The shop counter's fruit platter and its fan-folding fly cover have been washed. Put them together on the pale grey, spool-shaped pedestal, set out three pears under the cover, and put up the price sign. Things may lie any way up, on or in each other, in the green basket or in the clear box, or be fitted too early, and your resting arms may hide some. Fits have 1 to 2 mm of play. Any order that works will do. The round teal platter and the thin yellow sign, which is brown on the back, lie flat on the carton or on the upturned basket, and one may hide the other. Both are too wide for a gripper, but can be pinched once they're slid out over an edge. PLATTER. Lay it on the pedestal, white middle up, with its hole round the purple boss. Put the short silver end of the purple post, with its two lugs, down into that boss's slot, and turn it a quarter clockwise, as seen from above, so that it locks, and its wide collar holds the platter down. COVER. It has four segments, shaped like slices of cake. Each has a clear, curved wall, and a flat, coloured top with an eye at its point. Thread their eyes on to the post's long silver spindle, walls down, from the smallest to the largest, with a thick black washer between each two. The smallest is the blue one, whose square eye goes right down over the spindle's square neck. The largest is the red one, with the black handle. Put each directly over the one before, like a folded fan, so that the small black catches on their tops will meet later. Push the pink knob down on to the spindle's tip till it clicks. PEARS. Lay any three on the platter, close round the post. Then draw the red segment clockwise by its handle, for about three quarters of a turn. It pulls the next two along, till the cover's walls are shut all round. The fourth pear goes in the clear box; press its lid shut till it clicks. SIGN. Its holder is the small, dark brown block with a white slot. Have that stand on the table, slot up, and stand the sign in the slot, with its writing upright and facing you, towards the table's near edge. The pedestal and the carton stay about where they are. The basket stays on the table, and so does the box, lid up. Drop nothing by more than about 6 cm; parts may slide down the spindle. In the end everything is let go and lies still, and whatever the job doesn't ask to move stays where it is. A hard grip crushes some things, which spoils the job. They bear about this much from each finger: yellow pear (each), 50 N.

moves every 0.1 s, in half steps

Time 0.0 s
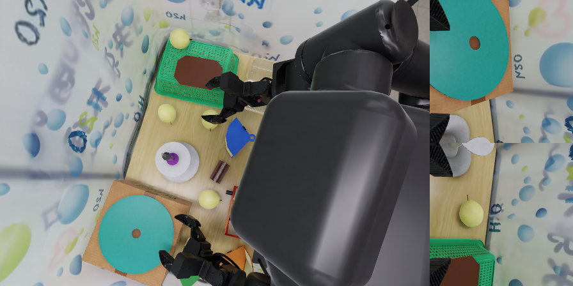C581 R489694317421560511512499599106e617621301 L460692208425558533541501591105e581621159

R488496473501488497500
R473492446500476496500
R454482417500462496473e469530582
R446478403500454496472e448544594
R438472393500450496460
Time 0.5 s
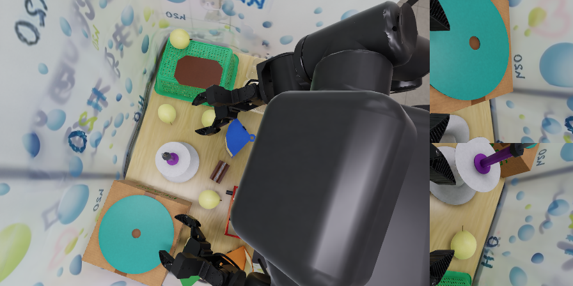C581 R482693302424564491487499599089e611626314 L460692208425558533541501591105e581621159

R436472387502450495462
R431470385503448497464
R432470382500446496477
R447474415501460497488
R459480449503474501500
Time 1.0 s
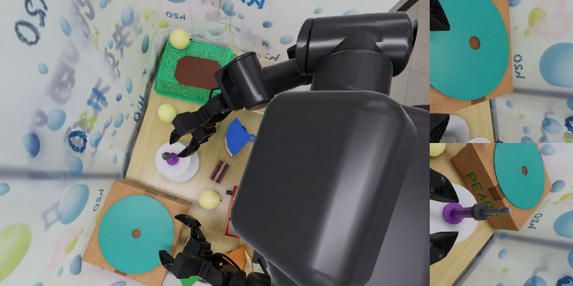C581 R469688274439569461447500585041e581643329 L460692208425558533541501591105e581621159

R482492475502488499500
R492498495
hold
hold
hold
R490516491
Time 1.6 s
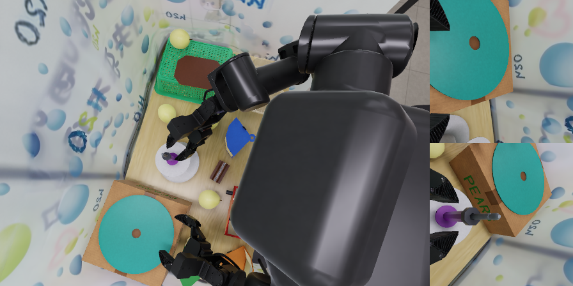C581 R466688271441570459442500582040e575645330 L460692208425558533541501591105e581621159

R481532484
R481532484
R482528487
R482526487
R485526489
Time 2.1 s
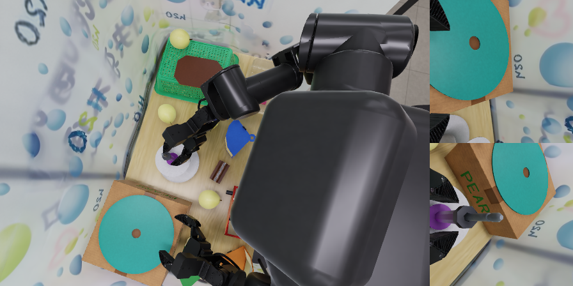C581 R462695268441570459442500582040e572647328 L460692208425558533541501591105e581621159

R491514493498500501460
R497504499500500500460
R500500500500500500471
R500500500500500500483
R500500500500500500483
R500500500500500500483
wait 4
R502500499500488500490
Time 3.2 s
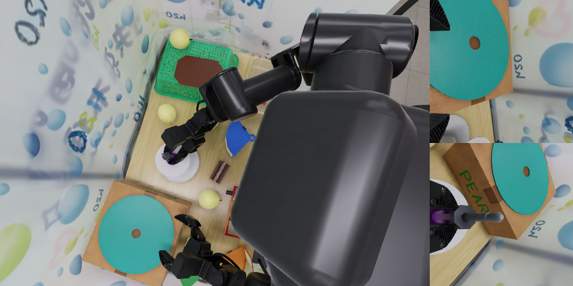C581 R461696267441569458442500582018e571647327 L460692208425558533541501591105e581621159

R502500499500476500490
R502500499500462500490
R502502499500450500490
R502502499502446499490
R502502499502446499490
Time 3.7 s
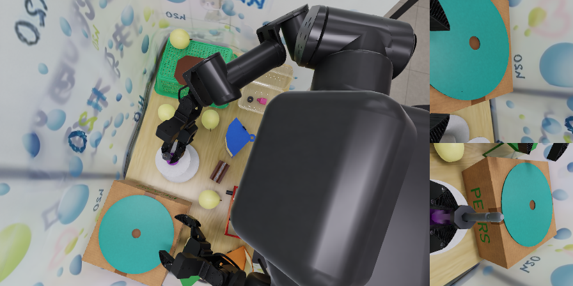C581 R461696266460569440417500556018e560641343 L460692208425558533541501591105e581621159

R502500499501446502490
R503502501500446500490
R503502501502446499490
R500502500502446499490
R500502500500446500490
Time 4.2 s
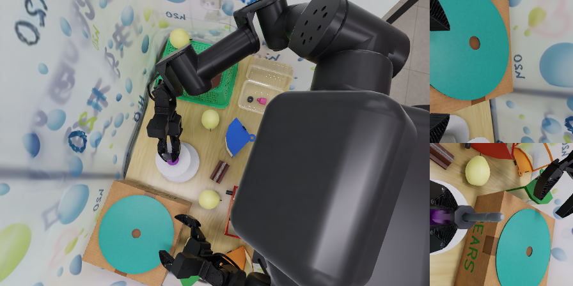C581 R463696266494569428400500508018e542635349 L460692208425558533541501591105e581621159

R501502502500446500490
R500502500500446500490
R498502501502446499490
R498502501502450499490
R498500501500454500490
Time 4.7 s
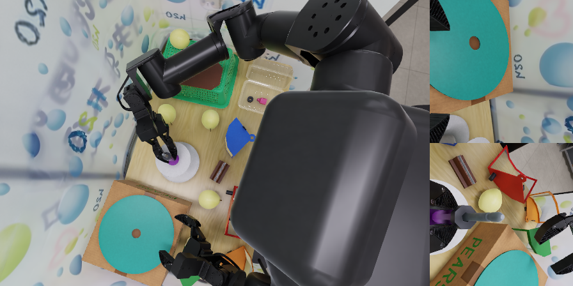C581 R464696266532569436411499455018e521633340 L460692208425558533541501591105e581621159

R498500501500464500490
R498500501502474499490
R498500501500482500490
R498500501500486500490e467480491
R498500501500494500490e478482500
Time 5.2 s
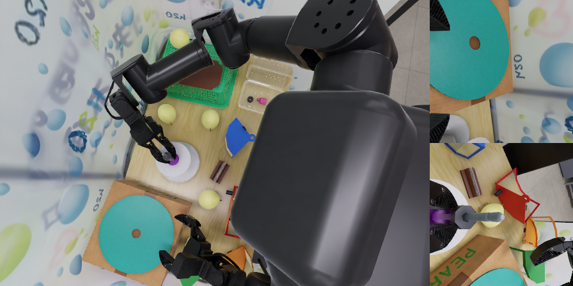C581 R464696267544569443421500439018e511631333 L460692208425558533541501591105e581621159

hold
hold
hold
R500496500500502500490
R500492500500506500490
R500488500
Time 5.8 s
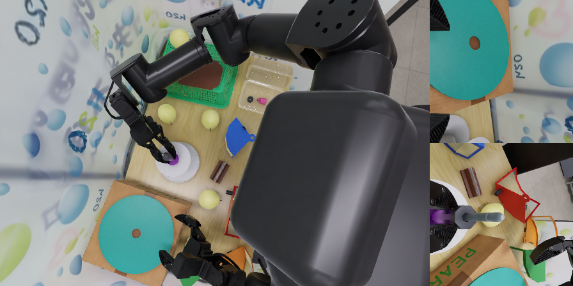C581 R464695267543570443420500440018e510630335 L460692208425558533541501591105e581621159

R500486500
R500486500e494482517
R500484500e492480518
R500484500
R500486500
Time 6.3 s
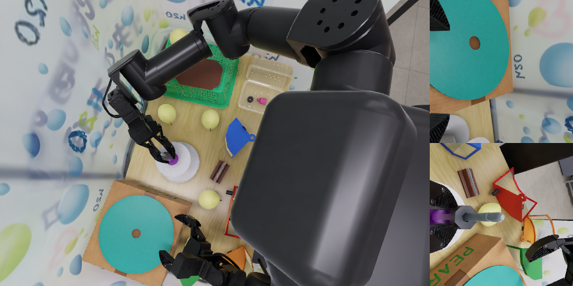C581 R464692266543570442420500440018e510627338 L460692208425558533541501591105e581621159

R500484500
R500484500
R500484500
R500484500e492480514
R500482500e491478516
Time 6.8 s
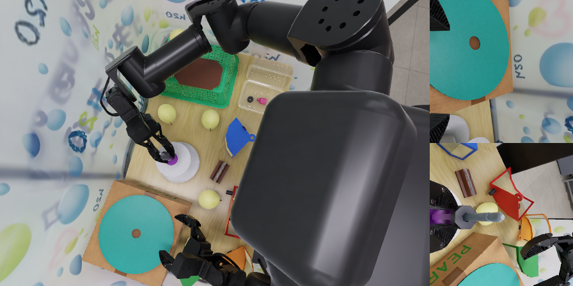C581 R464689266543569442420500440018e510625340 L460692208425558533541501591105e581621159

R501486502
R501492502
hold
hold
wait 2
R499488503 L489490521514500503500
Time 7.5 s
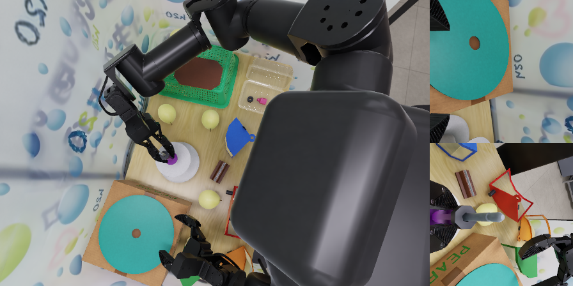C581 R464687267543569442420500440018e510623342 L460692209425557534541499591105e580622159

R500476504 L478480543527502509500
R505480543 L465464566545504513500e468526482
R511490581 L460452588560508512500e454538479
R513502604 L465446590560512507490
R515504603 L470444590563514502490
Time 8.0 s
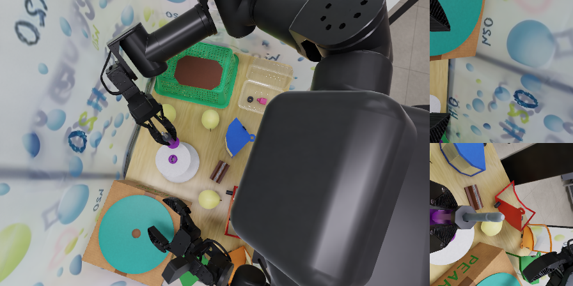C581 R466684283543569443420500440018e514620349 L452680229425528560548460578102e572630158

R516506605e524476536 L479444587559520491471e437542481
R516506605e521474533 L487448584553524482475e425538466
R516506610 L497474576536530470460
R514504606 L502498568521534458469
R510504584 L489526534493524453460
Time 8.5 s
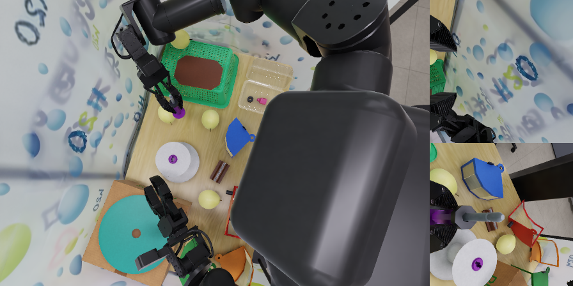C581 R471684309543569443420500440018e519616355 L451675249449524583542423548052e553639153

R508504561 L479552506470516454471
R505504530e496484508 L469558480457504460465
R502502510e492480507 L457562459451494465476
R501502504 L455558442452486469474
L449554432452478473483
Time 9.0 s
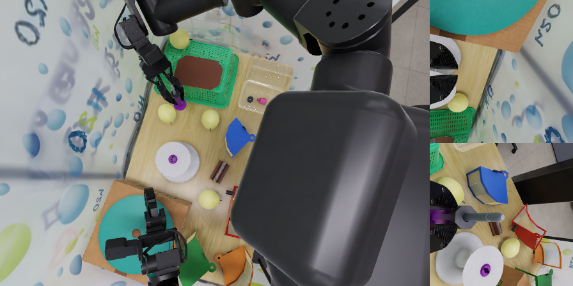C581 R471685315543569442420500440018e518613356 L445691241464567565515436575008e532646154

L450546423452472473492
L454538423454470475500
Re491482505 L454528417456464478500
Re489478506 L460522417458462479500
R501500508 L470516419464460479500
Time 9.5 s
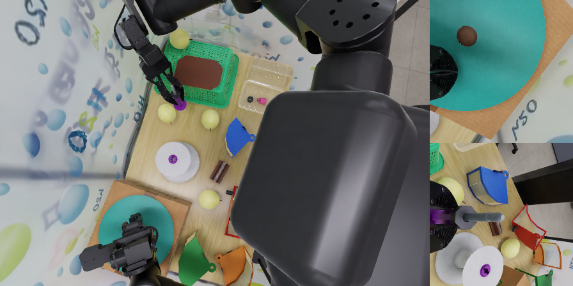C581 R471685315543569442420500440018e517611357 L434702217470594516476476594000e519650162

L474510418466458478500e411450427
L481506439475466484500e386408374
L491510431472472487500e387396387
L502510459482488492500e438440449
Re493486503 L502504489493500498500
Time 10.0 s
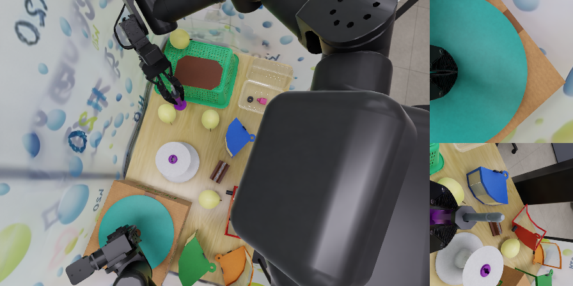C581 R471685315543569442420500440018e517611357 L429703202482598489449500586000e498635145

Re494486502
R501502504
hold
hold
L500506500
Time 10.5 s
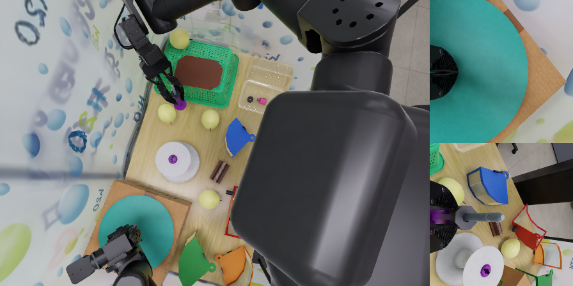C581 R471685315543569442420500440018e516609357 L430703202482598489450500586000e498635145

L500512500
L500514500
L502514499e484482487
L502514499e481478484
L499510496
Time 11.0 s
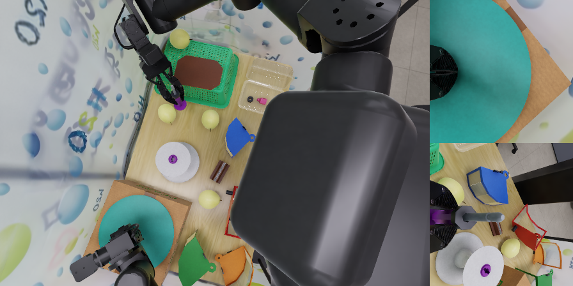C581 R471685315543569442420500440018e516609357 L430707202482598489450500586000e496633144

L498510501
L497508499
L498508501e486486492
L498508501e484484491
L499508496
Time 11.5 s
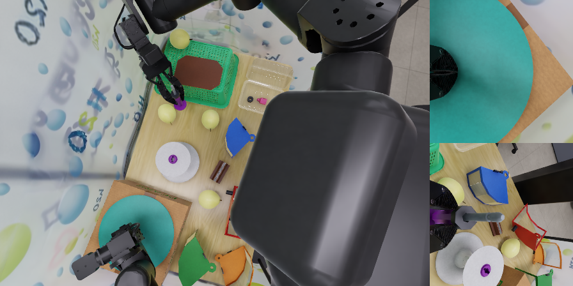C581 R471685315543569442420500440018e516609357 L430708202482598489450500586000e494631143

L500500500
hold
L502500499
hold
L512500504
L525500510
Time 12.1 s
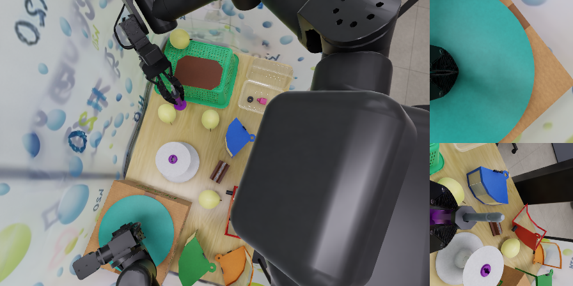C581 R471685315543569442420500440018e516609357 L431708203481598489449500586000e495631143

L536502516
L540504521e502496495
L546506525e498494494
L543504524
L545504524
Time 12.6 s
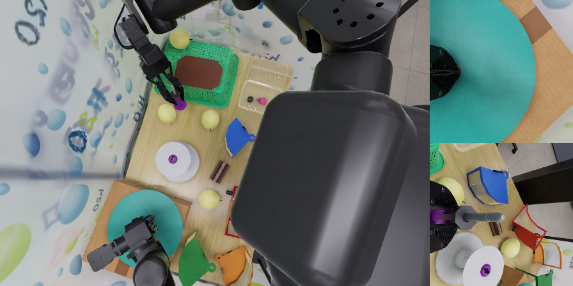C581 R471685315543569442420500440018e516609357 L440708207481597489449500586000e496631142

L545504524
L534504517
L532506516e493494498
L531504514e490492497
L532504516
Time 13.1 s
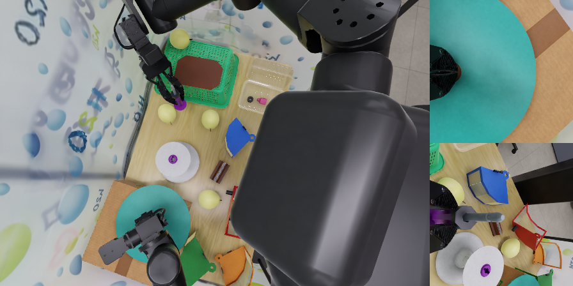C581 R471685315543569442420500440018e516609357 L446708211481597489449500586000e496632143

L521506509
L520506507
L520504507
L523504511e489492498
L522506509e485490499
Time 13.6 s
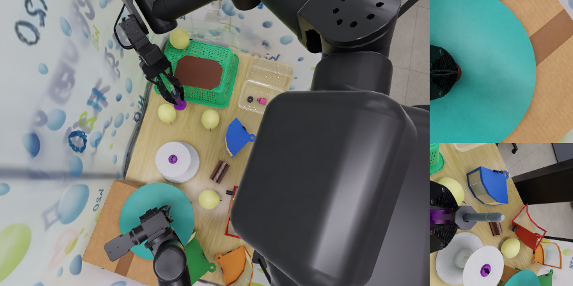C581 R471685315543569442420500440018e516609357 L450708213481598489449500586000e495632143

L521506509
L516502509
L515502505
L510504503
L506504500
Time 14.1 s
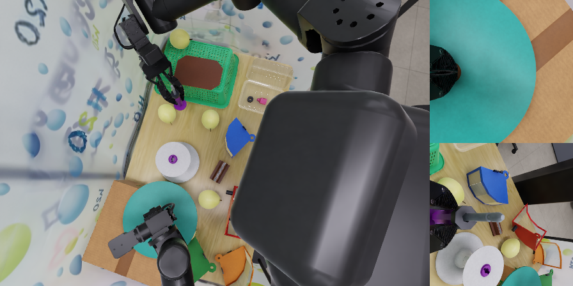C581 R471685315543569442420500440018e516609357 L452708215481598489449500586000e495632143

L506504500
L506504500
L506504500
L504504500
L504502500
L499488496
L495472493
L515464471510490509500
L539466451520480518500
L578480434528472524514
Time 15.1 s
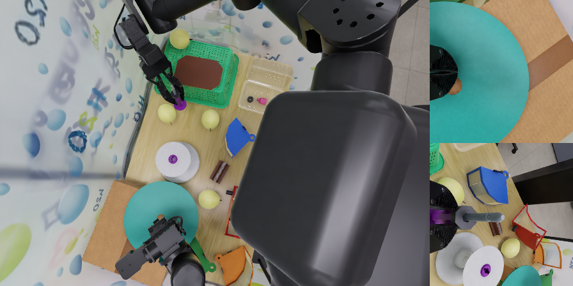C581 R471685315543569442420500440018e516609357 L457702208473596497441485580001e501624133

L592484431535468532507
L603492433536470533509
L603494440535472536505
L596500453534474539511
L586504461533474541509
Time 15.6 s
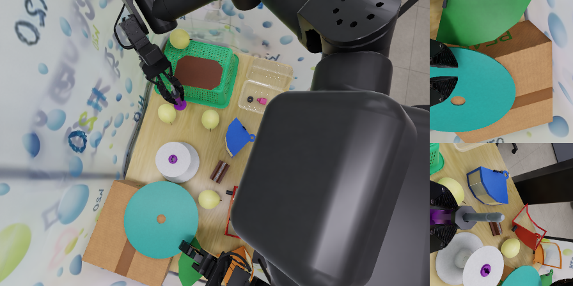C581 R471685315543569442420500440018e516609357 L476697195436575517440437549014e523612121

L570506476532476546513
L559504486533478554510e631528530
L546506504537480563512e647538551
L540512511539480569508e650550574
L524532529541484570505e625572598
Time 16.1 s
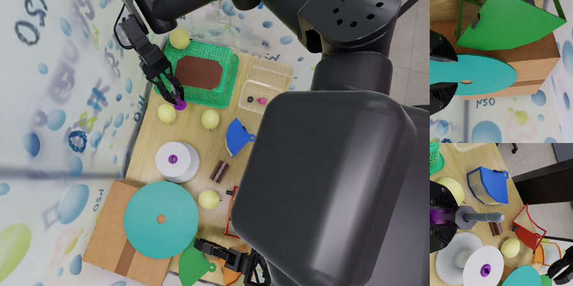C581 R471685315543569442420500440018e516609357 L486699199410535524469407520029e546620130

L511552545542490566500e588596621
L499558537530494544500e543584603
L486554520512498521500e504558567
L485526506502502510500
L489506500
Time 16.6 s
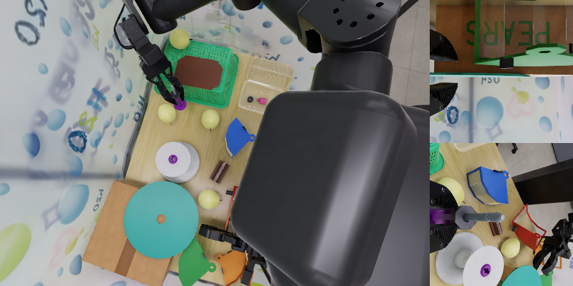C581 R471685315543569442420500440018e516609357 L487709206404506526494400502030e556634147

L493498498
L493496498
L493496498
L493496498
L493498498
L496498500
hold
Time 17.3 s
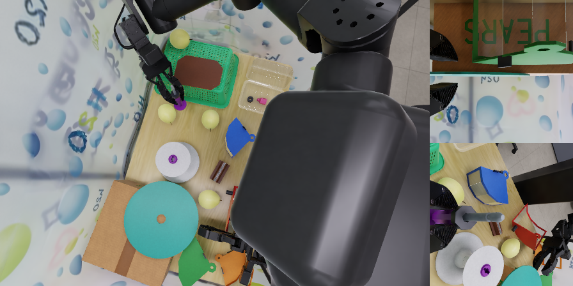C581 R471685315543569442420500440018e516609357 L486708206404506526495400502030e555635147

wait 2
L479500506
L457500512
L452498514
L457498512
L477500507500498500469
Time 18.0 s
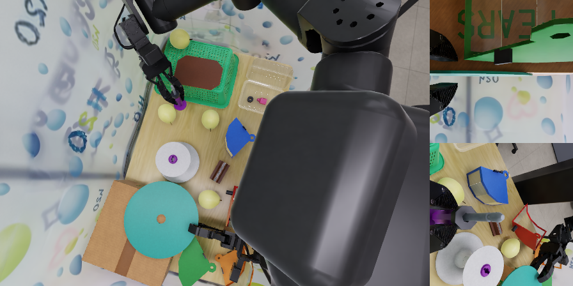C581 R471685315543569442420500440018e516609357 L477708208404505526495400502025e552636147

L492500501500498500470
L500502500502500499480
hold
L502504499
L502504499
L502504499
L502504499
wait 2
L502478499
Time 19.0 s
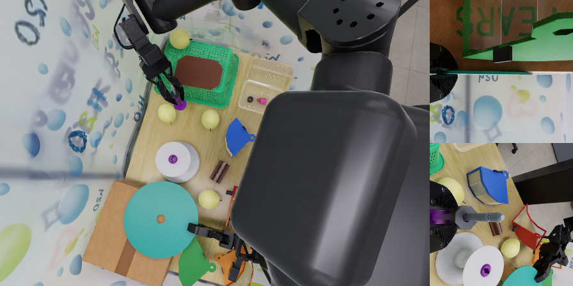C581 R471685315543569442420500440018e516609357 L477708208404505526496400501005e552637148

L502452499
L502460499
L501482504
L500488504
L499488503
L497488503
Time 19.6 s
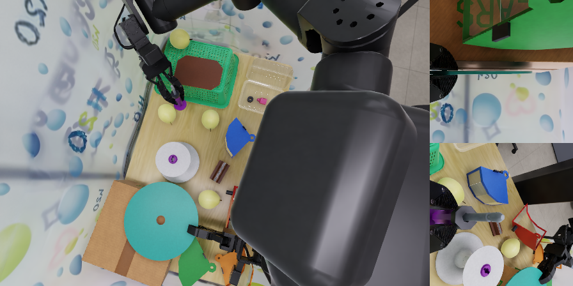C581 R471685315543569442420500440018e516609357 L477703208404507526493400501004e552634144

L497488503
L499492503
L501494502
hold
hold
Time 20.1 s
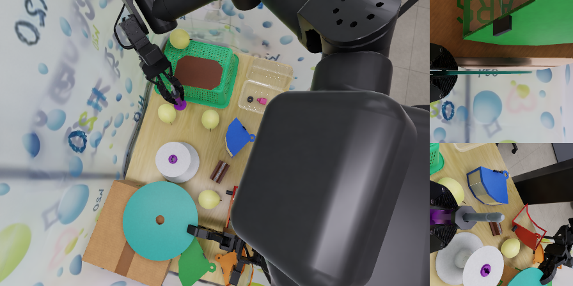C581 R471685315543569442420500440018e516609357 L477702208404505526495400501004e552634144

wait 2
L494486513497506510497
L489472523494512517497
L484450542487522533497
L481430558478530544497
L485428563471530547497
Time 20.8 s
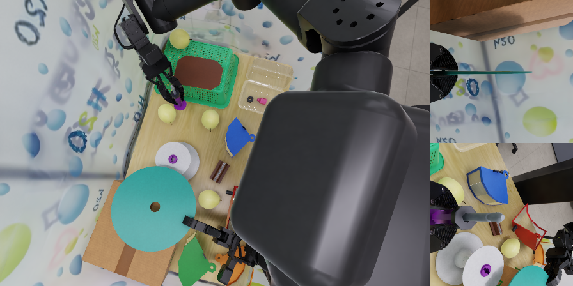C581 R471685315543569442420500440018e516609357 L474689219412484544524404512004e547636144

L493432560468528546497
L500440558464524546497
L503444552459518545497e478506498
L505454547457514544497e484502497
L504462539455510545497
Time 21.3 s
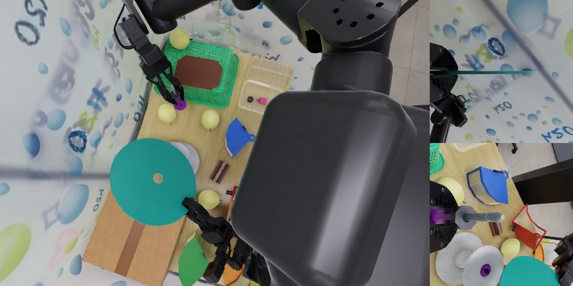C581 R471685315543569442420500440018e516609357 L477673234433472569564432535004e540637143

L502470533455506545497
L501472532455502545497
L497482527452498544497
L496488523452498544497
L494490517454496543497
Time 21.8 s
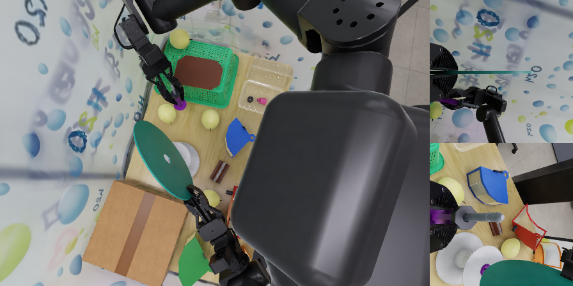C581 R471685315543569442420500440018e516609357 L479668244446480582584483551004e539634139

L490492514456492542497
L490496512456492542497
L489498511456492542497
L488502507459490543497e531480491
L489504504459490543497e533484498
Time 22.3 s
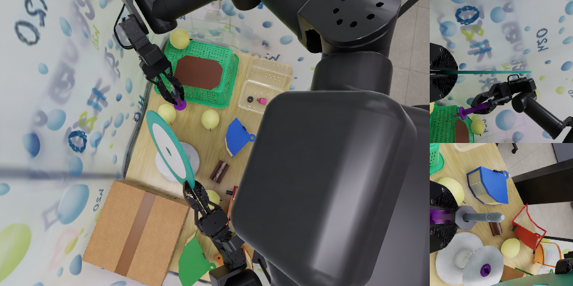C581 R471685315543569442420500440018e516609357 L479670249448495585577539550004e543628134

L487510500458490541497
L487510500460492543497
L487516500459494545497
L487520499457494546497
L488524496459496545497
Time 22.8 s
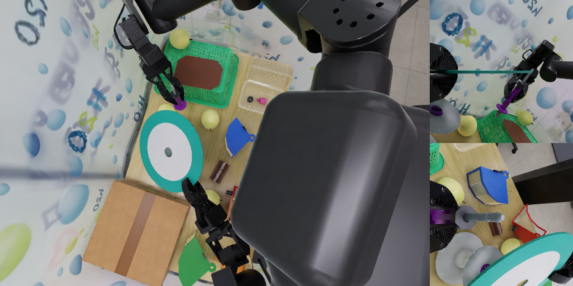C581 R471685315543569442420500440018e516609357 L478676249445506583552580529004e549626135

L490526495459498545497
L488540492457502544497
L493552494458504541497
L495574491464504535497
L495590493472504528497
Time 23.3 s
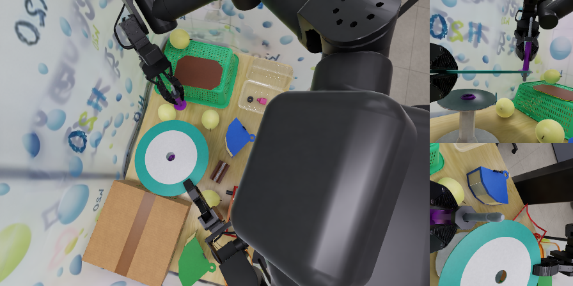C581 R471685315543569442420500440018e516609357 L477691248444517581514598489004e551629138

L494564496486502514497
L494530500
L496506501
L498500501
L496496501
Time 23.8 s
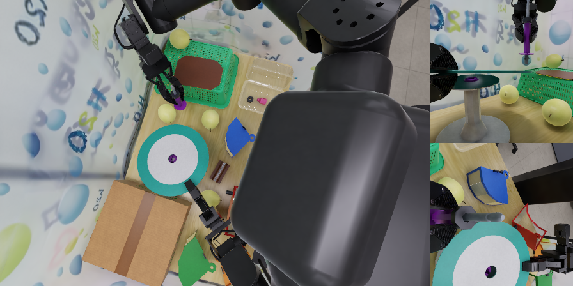C581 R471685315543569442420500440018e516609357 L477698247443518580511598485004e550632141

L496496501
L496496501
L498496501
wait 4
L497504499
L496510500
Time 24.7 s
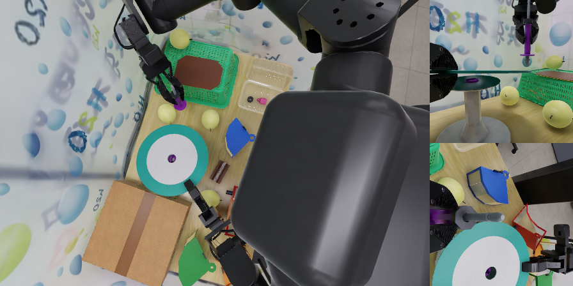C581 R471685315543569442420500440018e516609357 L476698247443517580510598486004e550633141

L497512499
L498512501
L500506500
hold
hold
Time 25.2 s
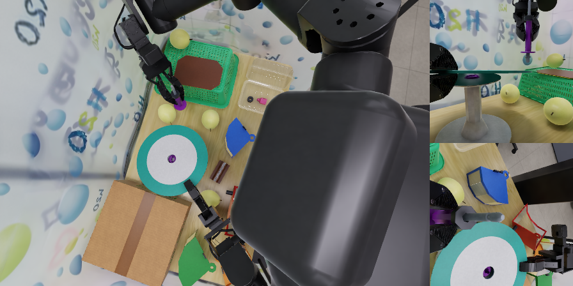C581 R471685315543569442420500440018e516609357 L476700247443517580510598486004e549634142

hold
hold
hold
L501500502500500500514
L500500500500500500507
L502500499
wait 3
